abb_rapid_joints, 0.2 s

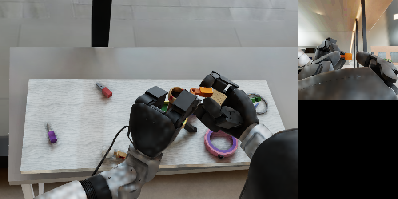R joints -29 -45 48 -20 78 -6 -32, 298 -11 249, -2 82 57, 100 2 -1, 30, tips -21 80 124, -19 118 116, -53 60 56. L joints -29 44 -62 -24 34 25 75, 277 15 252, 71 -71 1, -8 -7 99, 5, tips 0 77 124, -1 88 127, 42 40 58. Camera -135 202 780, 61 -16 -78, -8 -99 14
T_ROB_R: MoveAbsJ [-28.7,-44.6,47.9,-20.3,78.5,-5.6,-32.2], vmax, fine, tool0;
T_ROB_R: g_MoveTo 30.4;
T_ROB_R: Set_thumb [-20.5,80.1,123.9];
T_ROB_R: Set_index [-19.2,118.0,116.1];
T_ROB_R: Set_middle [-53.4,59.9,56.5];
T_ROB_L: MoveAbsJ [-28.9,43.5,-61.7,-23.6,33.8,24.9,75.4], vmax, fine, tool0;
T_ROB_L: g_MoveTo 4.8;
T_ROB_L: Set_thumb [0.3,76.6,124.3];
T_ROB_L: Set_index [-0.9,87.9,126.9];
T_ROB_L: Set_middle [42.3,40.4,58.4];

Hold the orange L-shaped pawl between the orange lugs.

T_ROB_R: MoveAbsJ [-29.0,-44.8,47.8,-20.7,79.1,-5.1,-32.7], vmax, fine, tool0;
T_ROB_R: g_MoveTo 25.1;
T_ROB_R: Set_thumb [-20.6,79.8,124.0];
T_ROB_R: Set_index [-19.3,118.2,116.2];
T_ROB_R: Set_middle [-53.3,59.9,56.4];
T_ROB_L: g_MoveTo 0.0;
T_ROB_L: Set_thumb [0.3,76.5,124.3];
T_ROB_L: Set_index [-0.8,88.2,127.1];
